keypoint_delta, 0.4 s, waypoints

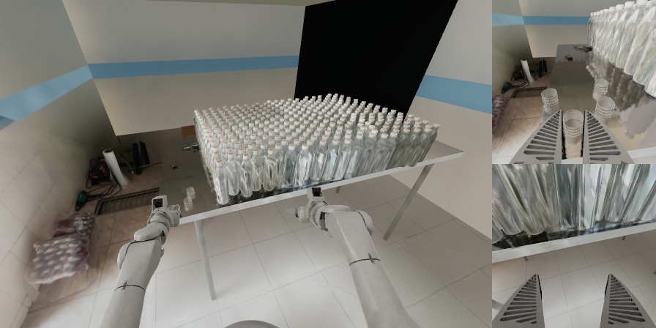R 242 648 624, -1 66 76, 100 0 2, 119. L -335 648 633, -18 48 86, 98 0 21, 37. Base. Camera 675, 0 55 84, 100 1 0

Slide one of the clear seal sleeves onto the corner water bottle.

R500500500 L500494501495500500504500502 B500500500
